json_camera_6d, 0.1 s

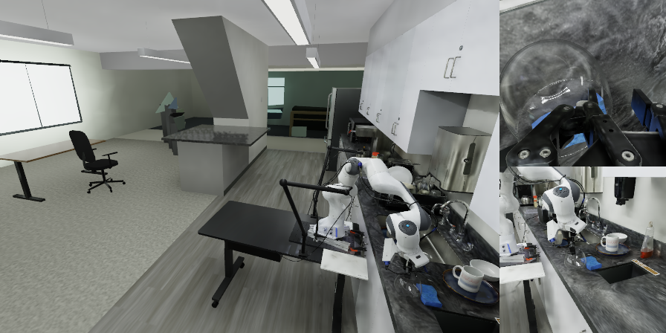R 797 532 1254, 33 79 52, 48 -61 63, 42. Camera 1137, 0 -95 -32
{"arm": {"position": [0.797, 0.532, 1.254], "rotation": [-0.813, -0.039, 0.581, 0.478, -0.614, 0.628], "gripper": 0.042}}

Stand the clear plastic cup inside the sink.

{"arm": {"position": [0.799, 0.539, 1.253], "rotation": [-0.813, -0.023, 0.582, 0.477, -0.600, 0.642], "gripper": 0.003}}
